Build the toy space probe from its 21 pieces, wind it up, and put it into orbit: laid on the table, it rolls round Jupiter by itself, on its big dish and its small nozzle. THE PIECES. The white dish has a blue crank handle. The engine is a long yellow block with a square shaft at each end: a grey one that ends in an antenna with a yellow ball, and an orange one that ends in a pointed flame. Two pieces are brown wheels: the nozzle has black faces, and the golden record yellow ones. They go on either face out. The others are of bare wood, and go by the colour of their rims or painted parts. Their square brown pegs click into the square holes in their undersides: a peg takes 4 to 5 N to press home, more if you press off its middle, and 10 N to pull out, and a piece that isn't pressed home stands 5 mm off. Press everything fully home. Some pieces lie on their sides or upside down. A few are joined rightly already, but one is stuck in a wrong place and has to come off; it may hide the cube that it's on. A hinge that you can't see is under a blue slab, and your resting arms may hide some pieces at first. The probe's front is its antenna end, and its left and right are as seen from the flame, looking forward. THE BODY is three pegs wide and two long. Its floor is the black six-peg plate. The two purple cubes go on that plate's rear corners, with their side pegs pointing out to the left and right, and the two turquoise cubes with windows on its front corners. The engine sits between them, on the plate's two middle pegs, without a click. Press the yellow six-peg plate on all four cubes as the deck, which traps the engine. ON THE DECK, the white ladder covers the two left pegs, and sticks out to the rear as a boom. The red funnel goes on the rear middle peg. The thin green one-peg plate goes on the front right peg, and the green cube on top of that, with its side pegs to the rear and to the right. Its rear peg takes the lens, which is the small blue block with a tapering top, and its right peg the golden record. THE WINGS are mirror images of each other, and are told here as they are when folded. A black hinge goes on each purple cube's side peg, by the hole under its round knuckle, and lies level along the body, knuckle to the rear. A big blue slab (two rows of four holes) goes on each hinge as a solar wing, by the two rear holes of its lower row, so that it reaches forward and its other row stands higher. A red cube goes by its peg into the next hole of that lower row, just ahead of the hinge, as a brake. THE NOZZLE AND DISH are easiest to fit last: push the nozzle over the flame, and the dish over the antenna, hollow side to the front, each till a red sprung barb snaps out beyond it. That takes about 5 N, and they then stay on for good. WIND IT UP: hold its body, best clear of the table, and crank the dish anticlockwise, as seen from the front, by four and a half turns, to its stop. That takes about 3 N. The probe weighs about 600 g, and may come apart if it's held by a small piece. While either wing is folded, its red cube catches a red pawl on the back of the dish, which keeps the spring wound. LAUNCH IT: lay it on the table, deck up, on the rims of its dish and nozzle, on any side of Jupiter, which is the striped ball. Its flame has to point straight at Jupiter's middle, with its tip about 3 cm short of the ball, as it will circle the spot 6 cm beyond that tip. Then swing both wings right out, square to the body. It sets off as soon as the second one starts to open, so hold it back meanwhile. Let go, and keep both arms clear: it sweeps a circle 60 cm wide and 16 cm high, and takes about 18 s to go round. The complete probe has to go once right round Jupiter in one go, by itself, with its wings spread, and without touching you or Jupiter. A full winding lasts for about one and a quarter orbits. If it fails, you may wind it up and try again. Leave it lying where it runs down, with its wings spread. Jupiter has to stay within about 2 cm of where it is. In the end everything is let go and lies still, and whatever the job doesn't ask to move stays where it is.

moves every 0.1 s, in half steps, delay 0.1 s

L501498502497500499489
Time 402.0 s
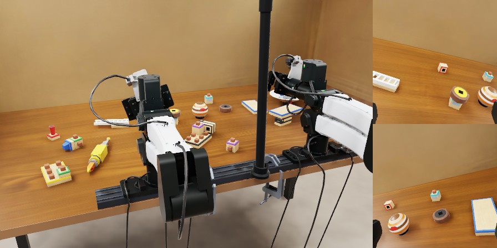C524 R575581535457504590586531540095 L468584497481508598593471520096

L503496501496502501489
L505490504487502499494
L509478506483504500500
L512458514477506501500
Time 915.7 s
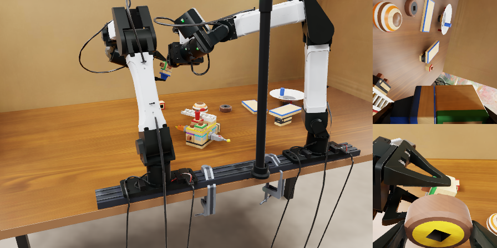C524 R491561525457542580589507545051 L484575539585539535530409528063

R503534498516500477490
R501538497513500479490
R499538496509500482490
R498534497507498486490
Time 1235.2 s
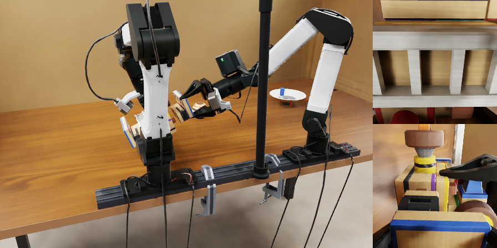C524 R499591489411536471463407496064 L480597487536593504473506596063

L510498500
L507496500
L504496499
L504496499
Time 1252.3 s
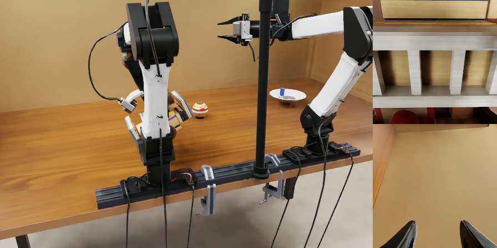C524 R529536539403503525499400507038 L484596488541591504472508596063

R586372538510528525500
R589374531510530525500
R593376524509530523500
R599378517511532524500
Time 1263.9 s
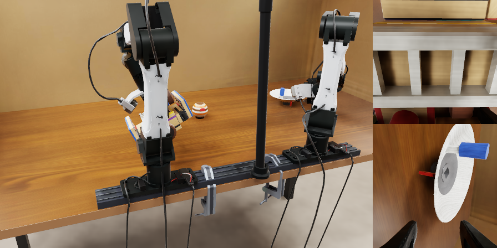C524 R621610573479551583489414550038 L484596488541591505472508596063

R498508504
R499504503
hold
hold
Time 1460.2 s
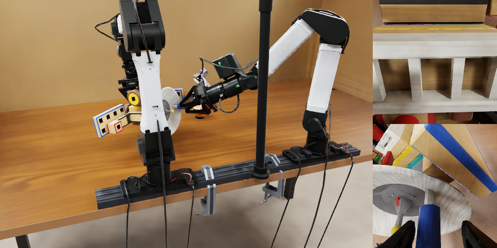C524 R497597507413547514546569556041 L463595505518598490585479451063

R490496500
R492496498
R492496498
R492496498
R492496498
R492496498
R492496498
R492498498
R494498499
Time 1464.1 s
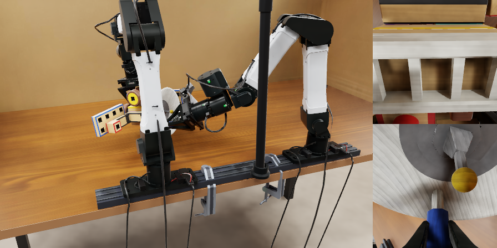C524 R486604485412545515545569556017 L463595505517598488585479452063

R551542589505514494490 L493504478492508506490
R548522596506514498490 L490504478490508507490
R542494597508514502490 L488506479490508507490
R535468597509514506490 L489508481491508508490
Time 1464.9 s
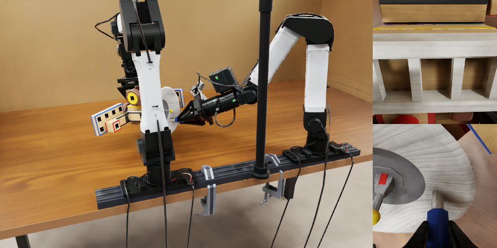C524 R494605502412546515546570555017 L462595505516598489585480451063

R490378524508496519490 L498512497498500504490
R481372508506492520490 L498512501499498503490
R474374486505490521490 L501512504501496502490
R469376468504486519490 L504510507502496499490
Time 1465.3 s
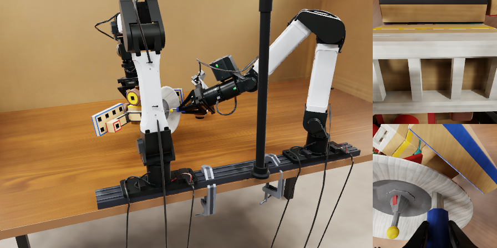C524 R495597506413547516548569555017 L463595505517598489585480451063

R465392449500486517490 L508508509502494496490
R462408429497484514490 L514506510504494495490
R463438414494482509490 L517504510504492492490
R466464404493482504490 L521502513505492489490
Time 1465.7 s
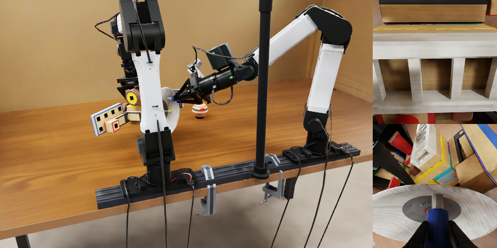C524 R491588503413546518547568556017 L462595505515598489585482451063

R472496403492482498490 L524500510505492487490
R478526404490482492490 L524498510505492487490
R486552412492484488490 L522498507505494489490
R494568424493486486490 L521498505503494491490
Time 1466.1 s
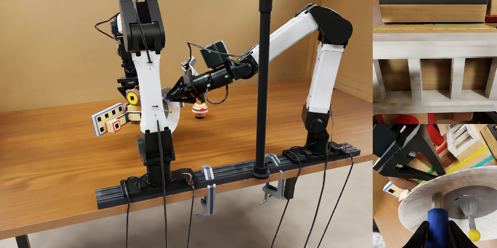C524 R486584494412544517546569556017 L462595506516598490585481451063

R503574437493488483490 L519498504503496491490
R511578452493490483490 L518498502503496491490
R516578463493492483490 L514498500503498493490
R520576472496494483490 L513498498501498494490
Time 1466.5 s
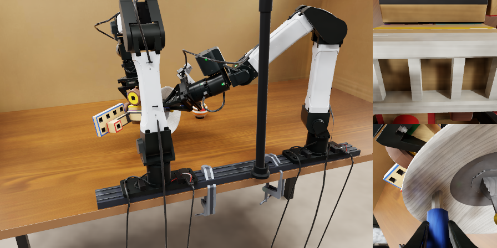C524 R484589487412546515546569557017 L463594506518598490585480452063

R521572478496496483490 L512498497501498494490
R521570481496496483490 L512498497
R522568483497496485490 L511498495
R523564484497496485490 L511498495499500496490
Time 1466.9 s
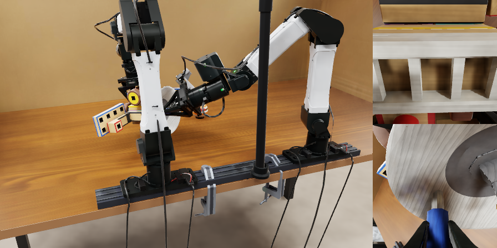C524 R483593486413547515547568557017 L463594506518598490585479452063

R519556492498500489490 L507500493
R514548495499502496490 L504502492497502499490
R515546497 L504502492
R517544496499500491490 L507502493
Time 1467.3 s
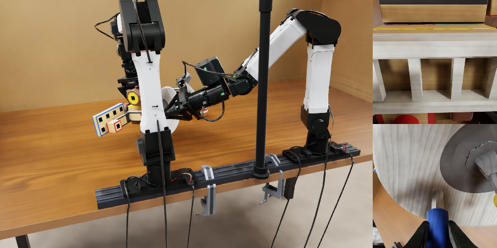C524 R483595485412546515546569556017 L463595506517598490585480452063

R519540496498498489490 L510502493
R519540496498498489490 L510502493
R519538496498498489490 L510502493
R519538496498498489490 L510502493
R519538496498498489490 L510502493
R518540498498500489490 L508502494
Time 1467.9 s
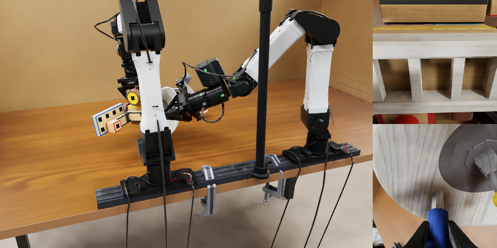C524 R483595485412545516545569556017 L463595506517598490585480452063

R519538496498498489490 L508502494
R518534498499498491490 L507502493
R515530497499498491490 L505502494
R513528498497500492490 L505502494
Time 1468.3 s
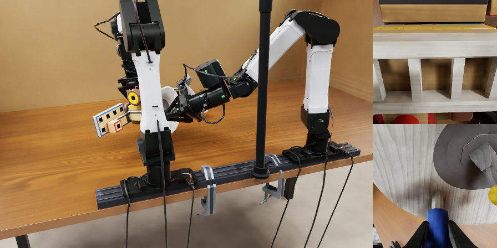C524 R484596485413546516546569556017 L463594506518598490585479452063

R513528498497500492490 L504502492
R512528497497498492490 L504502492
R512528497500498493490 L504502492
R513528498500498493490 L504502492
R513528498497498492490 L505502494
R512526497499498491490 L504502492
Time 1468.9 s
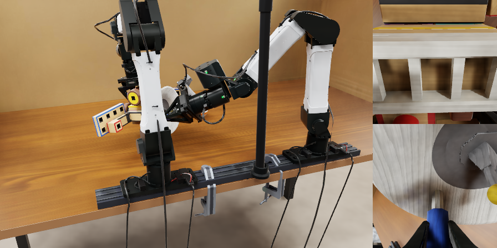C524 R484597485413546516546569556017 L463594506518598490585479452063

R511524498498500494490 L504502495
R512526499498500494490 L504502495
R512526499500500493490 L504502495
R512526499499500491490 L504502495
R512526499499498491490 L504502495
R512524499500500493490 L504500495
R512524499500500493490 L504500495
R512524499500500493490 L504500495
R512526499500500493490 L504500495
R517540500499500488490 L504500492
R521556503500500486490 L504498492
R528574513500502486490 L502498489497502499490
R536584524502506484490 L501496487496504501490
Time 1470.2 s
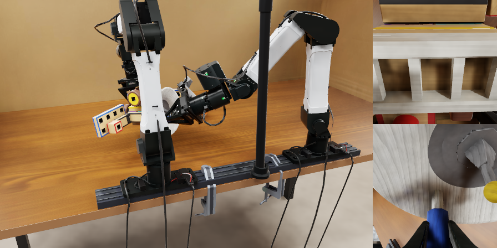C524 R484599484413547515546568556017 L463595505518598489585479452063

R540586538503508486490 L499496484494506502490
R546580553503510486490 L495498482495506503490
R544566569503512491490 L493500486495508503490
R544548579505512494490 L490500482493508504490
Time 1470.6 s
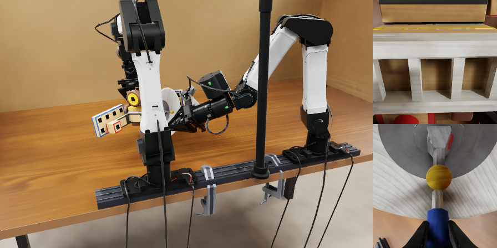C524 R487606486413547515547569556017 L463595504518598487585478452063

R540526587506512498490 L489502483495508506490
R537506593507512500490 L487504485493506507490
R531482592508512504490 L487504487493506507490
R527460593508512509490 L489506491495504506490
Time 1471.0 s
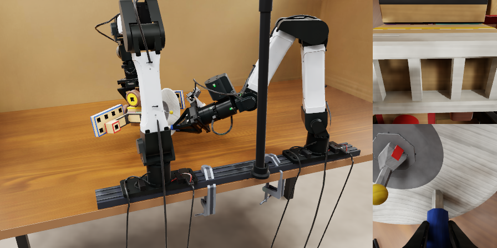C524 R491609494412546514545569556017 L462595504516598487585479451063

R523436584508510512490 L493506493496504505490
R516418576509508513490 L492506496
R508400562508506516490 L494506499498502504490
R498388550510502518490 L492508503499500506490
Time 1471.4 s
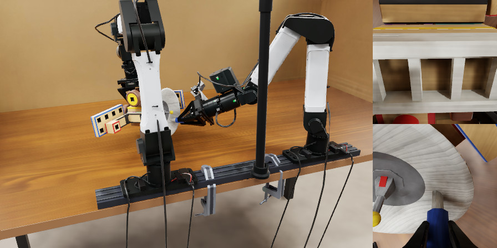C524 R495605501412546514545570555017 L463595504517598487585479451063

R486378533511498519490 L492508506501500504490
R478370517509496520490 L492506510503498505490
R472368497507492522490 L495506513505496504490
R465368480506490523490 L500504517506494501490
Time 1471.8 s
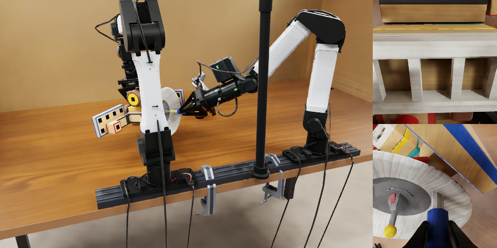C524 R496599505414548514548569555017 L463595504518598488585479451063

R460380462503488522490 L502502518507494500490
R456392443501486519490 L506500523508492497490
R455416427497484514490 L510498522510492493490
R459436414495482511490 L517496525510492490490
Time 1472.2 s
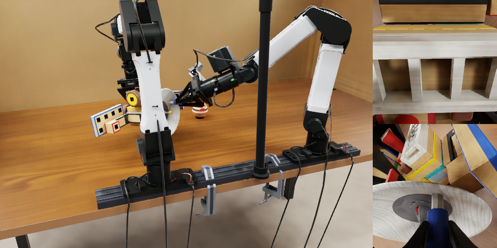C524 R492590503414548517548568556017 L462595504515598487585480451063

R463466407493482504490 L521494524511490488490
R471496404492482498490 L524492525513490487490
R476528408493484493490 L522492521511492488490
R485556414494486487490 L521490520511492488490
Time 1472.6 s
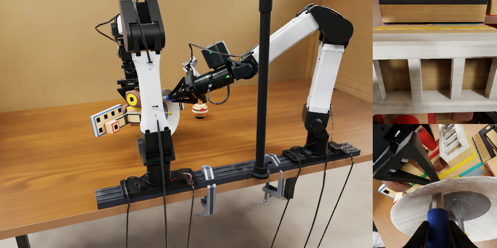C524 R487585495412545517546569556017 L462596504515598487585480451063

R494580427494488485490 L518488516509494489490
R504598442495492479490 L518488512508496490490
R516612463497496478490 L514488507506498491490
R525620483498502479490 L512488504504500492490
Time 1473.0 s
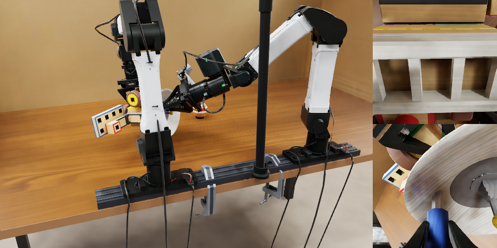C524 R483590486412546514545569557017 L463596504516598487586479452063

R535620505501506480490 L509490499504502495490
R539616522501508480490 L505490494501504497490
R544602540503512483490 L502492492499506498490
R545590552503512486490 L498494487496508501490
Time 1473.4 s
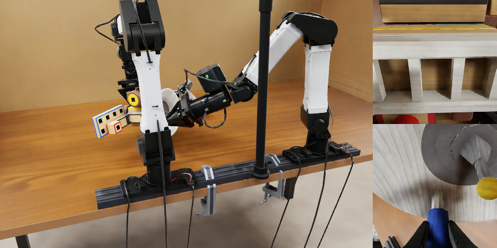C524 R485601483413547514546569557017 L463596504517598487585479453063

R546572568505514489490 L494494487497508502490
R544556579504514492490 L491496487496508505490
R542532587507514496490 L488498486495508506490
R539514592507514500490 L488500486495508506490
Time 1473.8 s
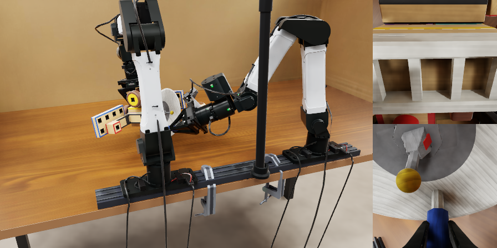C524 R489608487413546515546569556017 L463596504517598487585478452063

R534490596508514504490 L488500489495506506490
R528468595507512507490 L488502489495506506490
R524446588508512509490 L491502494496504505490
R517432578508510512490 L492504496498504504490
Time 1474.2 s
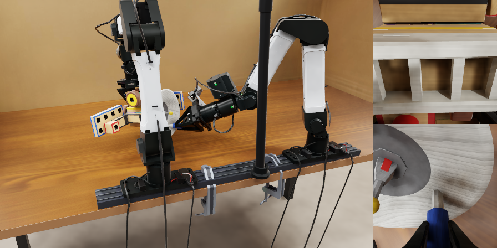C524 R492609496412546514545570556017 L462596504515598486585480451063

R512430567509510513490 L492504496
R504426555510508515490 L492504498
R500426546510508515490 L492504498498502504490
R496424541510506515490 L491504501
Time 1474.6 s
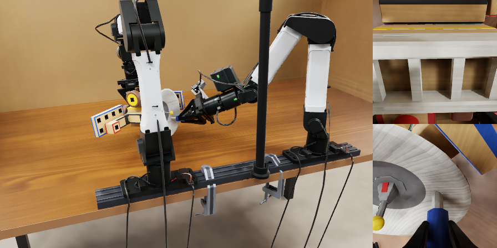C524 R495605502412545514545570555017 L462596504516598487585479451063

R493424536510506515490 L491504501499502506490
R492424534510504515490 L489504502499502506490
R491424533508504516490 L489506502499502506490
R490426531510504518490 L489506502499502506490
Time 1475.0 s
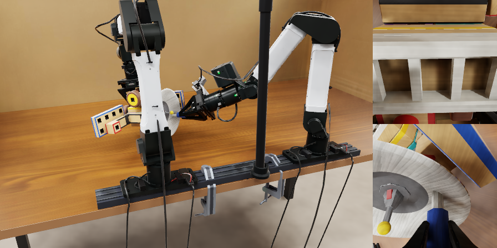C524 R496602503412545514545570556017 L463596504517598487585479451063

R492434524506502513490 L495502506502500503490
R494438519504500507490 L500500510504498499490
R494440519506500508490 L500500510
R492442517506500513490 L497500509
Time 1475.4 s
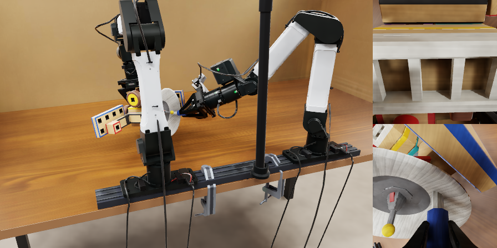C524 R496601504413547514546569555017 L463596504517598487585478451063

R491444518506500513490 L496500508
R491446518506502513490 L496500508
R491444518507502514490 L496500508
R491444518507502514490 L496500508
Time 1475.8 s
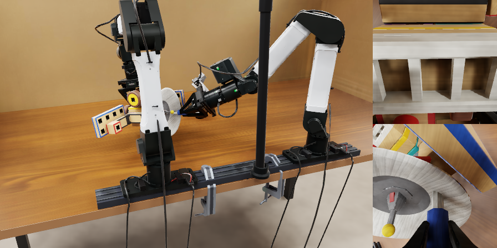C524 R496601504413548513547569555017 L463596504518598487585478451063

R491446518507502514490 L496500508
R491446518507502514490 L496500508
R491446518507500514490 L496500508
R490446517507500514490 L495500506
R490446514507500514490 L496500505
R490446514506500513490 L495500503
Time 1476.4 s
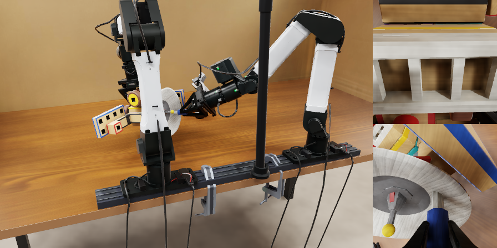C524 R496601505413548514547569555017 L463596505518598488585478451063

R490446514506500513490 L495500503
R490446514506500515490 L495500503
R490444514506500515490 L495500503
R490446514507500514490 L495500503
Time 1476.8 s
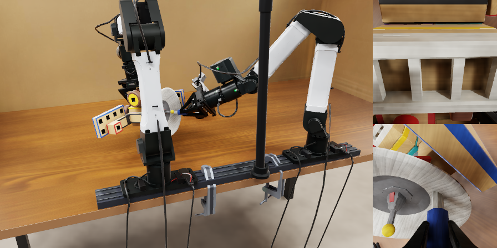C524 R496601505414548514547569555017 L463596505518598488585478451063

R490446514507500514490 L494500502
R490446514506500515490 L494500502
R490446514506500515490 L496500501
R490446514506500513490 L496500501
R500500500500500500490 L500500500500500500490
R500500500
hold
R501496502
R501496502
R501496502
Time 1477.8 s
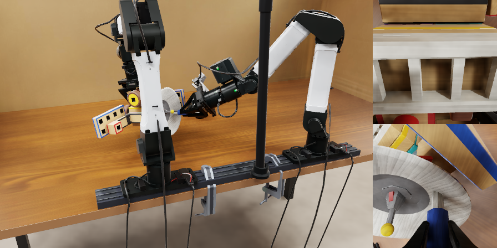C524 R496601505414549514547569555017 L463596505518598489585479451063

R495466506503500508490 L497500499
R490436510505498514490 L494500499501498504490
R483406514506498520490 L491500501
R483402514506498523490 L490500500
R474388501507496524490 L492500503502498503490
R468378485505492525490 L495500506505496504490
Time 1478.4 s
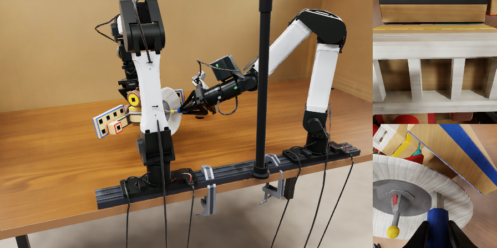C524 R496599505414549514548568555017 L463596505518598489585479451063

R462376465503490522490 L498498508506494501490
R456382443501486519490 L503496512506492498490
R453406421498484516490 L507494510505492497490
R455432405493482512490 L512492511507490493490
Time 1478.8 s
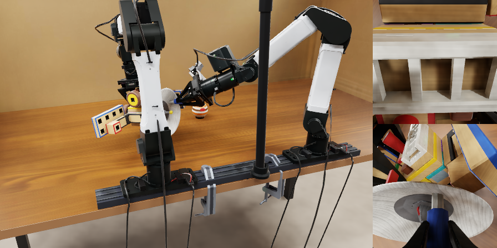C524 R493590504414548517548568556017 L462596505516598489585480451063

R463470399492482503490 L517490510508490490490
R469502398491482497490 L518488509508492490490
R478538404492484491490 L516486506506492491490
R488568411493486486490 L516486502503494491490
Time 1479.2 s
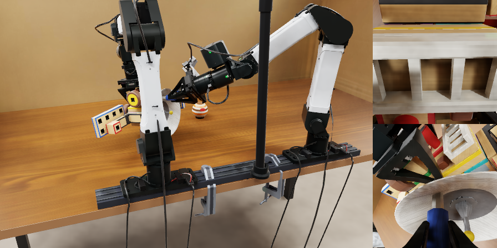C524 R487585495413545517547569556017 L463596505517598489585480451063

R499594428494490485490 L513486498504496492490
R510612447495494482490 L510486493501498494490
R525622473496500481490 L508486490499500496490
R535626495500504478490 L506488484498502497490
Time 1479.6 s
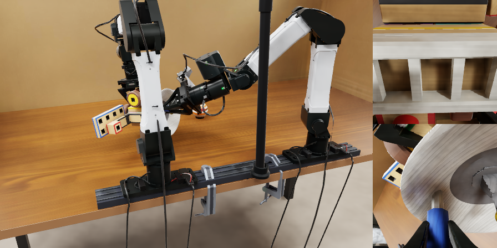C524 R483592486412545515545569557017 L463596505517598489586480452063

R543620521501508480490 L501488480496504498490
R550612541502512482490 L498490475494506502490
R553590561503514486490 L494492473492508503490
R552570581503516491490 L489494473492510506490
